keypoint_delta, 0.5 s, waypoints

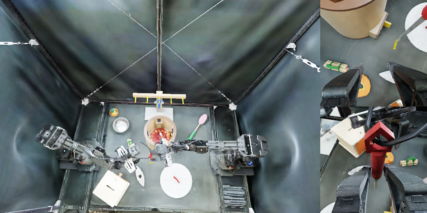R -36 986 168, -85 50 -19, -22 0 97, 17. L -130 1059 188, 49 81 32, 55 -1 -84, 39. Camera 1252, 1 90 44, 100 -1 0

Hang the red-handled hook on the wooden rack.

R515504505479486561495485528 L501556523444532484444530469
